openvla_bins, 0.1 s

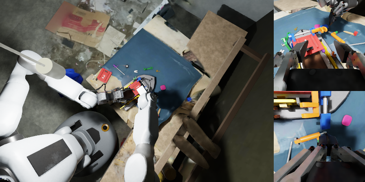R 116 42 1013, 22 -5 97, 80 -57 -21, 3. L -33 20 971, 87 -11 48, 18 98 -11, 62. Camera 1087, 0 -13 -99

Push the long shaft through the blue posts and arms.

128 128 128 128 128 128 4 128 128 128 128 128 128 158
